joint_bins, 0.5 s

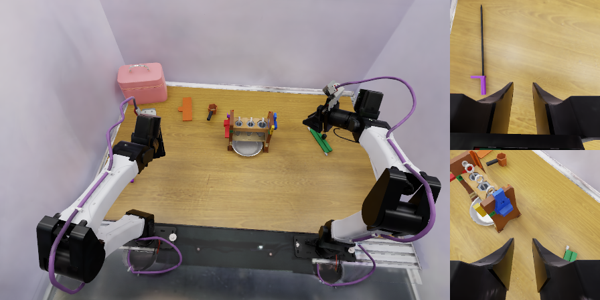R joints -9 85 64 -17 -52 -31, 396 -241 205, 61 71 -37, 76 -65 0, 29. L joints -11 58 43 -33 -20 -17, 272 305 137, 69 22 -69, 27 -96 -4, 29. Camera -171 36 843, 54 2 -84, 6 -100 2

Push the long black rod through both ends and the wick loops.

128 128 128 128 128 128 89 190 107 106 125 170 169 84
